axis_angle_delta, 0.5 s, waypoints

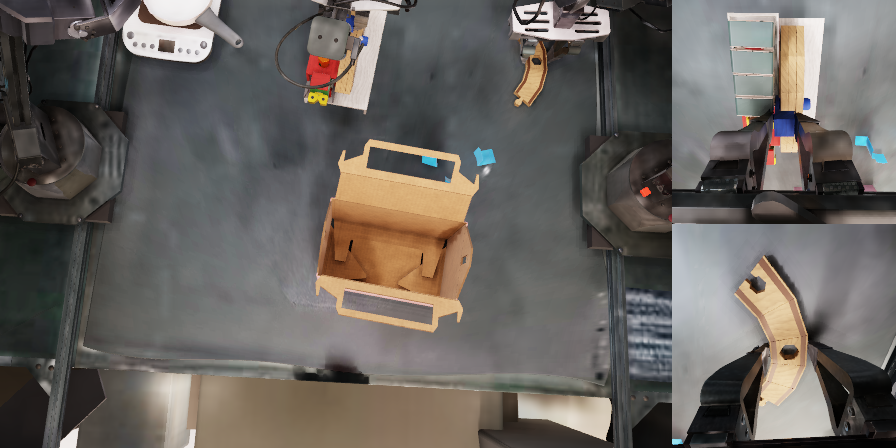R 242 -308 14, 0 1 -100, 1 -100 -1, 34. L 197 22 158, 1 -2 -100, -14 -99 2, 18. Camera -259 20 928, 20 0 -98, 6 -100 1

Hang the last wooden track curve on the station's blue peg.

right position: -0.3 0.7 5.6; rotation: 0.10 -0.45 0.89 8.5; gripper: 0.0
left position: 0.0 0.0 0.0; rotation: -0.24 0.74 0.63 0.1; gripper: 0.0
